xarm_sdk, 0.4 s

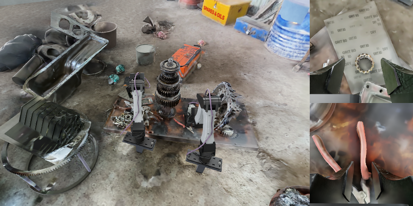R 329 -63 25, 68 36 -64, 47 -88 0, 36. L 469 466 51, 48 69 -54, 82 -58 0, 74. Camera -552 -68 1095, 67 21 -72, 31 -95 1
right.set_servo_cartesian([328.8, -62.9, 25.3, -180.0, -50.5, 28.2])
right.set_gripper_position(350)
left.set_servo_cartesian([468.9, 465.8, 50.8, -179.7, -57.5, 54.6])
left.set_gripper_position(721)

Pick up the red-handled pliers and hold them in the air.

right.set_servo_cartesian([337.8, -59.4, 23.4, -180.3, -53.6, 29.1])
left.set_servo_cartesian([468.8, 464.8, 27.8, -179.3, -59.5, 54.2])
left.set_gripper_position(726)
